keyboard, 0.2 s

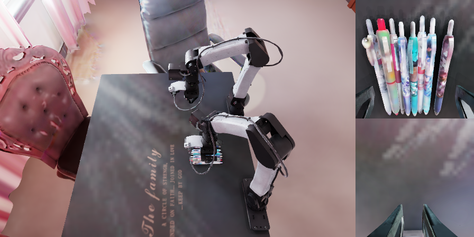R 64 833 695, 2 100 0, -2 0 100, 25. L 130 913 453, 1 100 0, -1 0 100, 98. Camera 948, 0 82 57, 100 0 0

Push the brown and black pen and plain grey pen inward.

L> f9 s1
